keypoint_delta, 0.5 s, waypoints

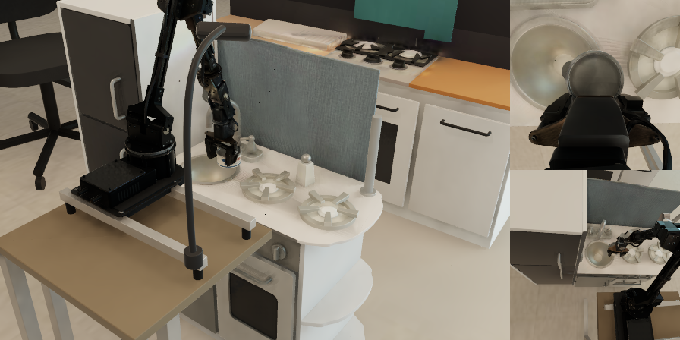R -84 664 1210, 0 100 -2, 78 -1 -63, 54. Camera 732, 0 50 87, 100 0 0

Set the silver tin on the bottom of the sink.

R449533529511499496496500516
